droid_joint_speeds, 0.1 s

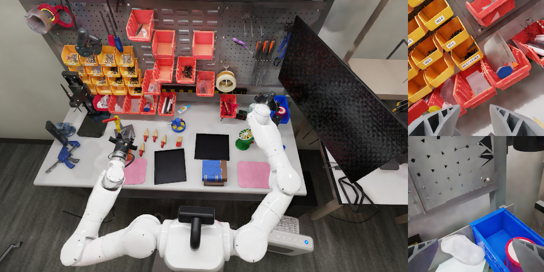R joints 9 -54 7 -60 115 23 -58, 756 -356 281, 82 -38 -42, -46 -88 -11, 66. L joints -49 26 48 -120 -38 20 4, 529 430 206, 99 5 -13, -3 -83 -56, 26. Camera -113 -34 1198, 54 3 -84, 7 -100 1

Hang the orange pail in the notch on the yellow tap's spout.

[0.00, 0.00, 0.00, 0.00, 0.00, 0.00, 0.00, 0.16, 0.32, -0.09, -0.78, 0.34, 0.52, -0.22, -1.34, 0.68]
